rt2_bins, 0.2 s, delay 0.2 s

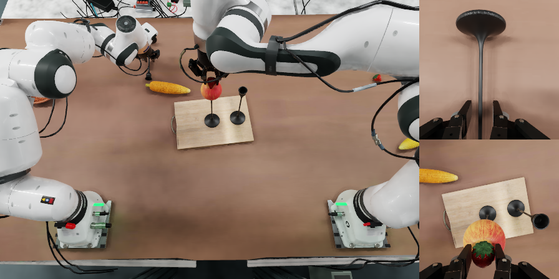R 378 23 331, 0 0 -100, -7 -100 0, 35. L 717 331 24, 34 1 -94, 3 -100 0, 31. Camera -102 16 1030, 36 2 -93, 0 -100 -2

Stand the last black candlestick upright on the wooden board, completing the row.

0 128 128 128 128 128 128 83 129 128 128 129 127 128 255
